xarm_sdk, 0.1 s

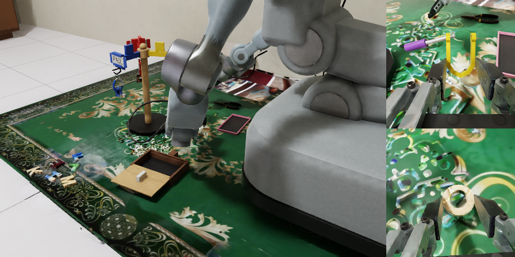R 506 -210 38, 65 22 -72, 29 -96 -3, 39. L 344 -21 70, 39 -84 -37, -91 -42 0, 35. Camera -365 993 696, 51 -71 -48, -81 -58 -1
right.set_servo_cartesian([505.6, -210.2, 38.4, -177.5, -43.6, 15.0])
right.set_gripper_position(328)
left.set_servo_cartesian([344.2, -21.1, 69.9, -179.9, -68.4, -65.1])
left.set_gripper_position(290)

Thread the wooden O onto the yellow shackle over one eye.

right.set_servo_cartesian([483.4, -187.4, 75.5, -166.1, -43.7, 8.7])
right.set_gripper_position(0)
left.set_servo_cartesian([344.3, -20.9, 69.6, -179.9, -68.4, -65.1])
left.set_gripper_position(0)
